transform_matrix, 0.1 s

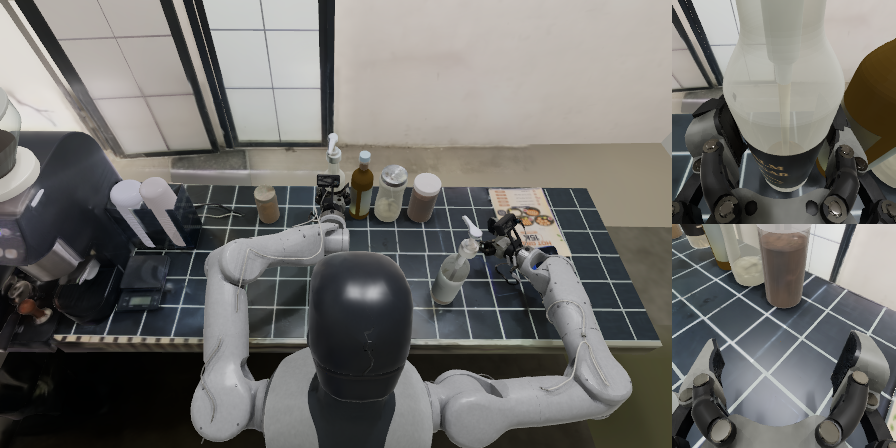R 524 -419 135, 74 63 -24, 64 -77 0, 104. L 681 29 161, 99 -2 -15, -2 -100 1, 77. Camera -135 33 1117, 57 -1 -82, 0 -100 1
right matrix: 0.183 0.644 0.743 0.524 0.152 -0.765 0.626 -0.419 0.971 -0.002 -0.238 0.135; gripper: 0.104
left matrix: 0.147 -0.021 0.989 0.681 0.010 -1.000 -0.022 0.029 0.989 0.013 -0.147 0.161; gripper: 0.077

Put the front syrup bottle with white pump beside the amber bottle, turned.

right matrix: 0.184 0.644 0.743 0.524 0.153 -0.765 0.625 -0.419 0.971 -0.002 -0.239 0.134; gripper: 0.105
left matrix: 0.146 0.027 0.989 0.688 -0.002 -1.000 0.027 0.029 0.989 -0.006 -0.146 0.148; gripper: 0.065
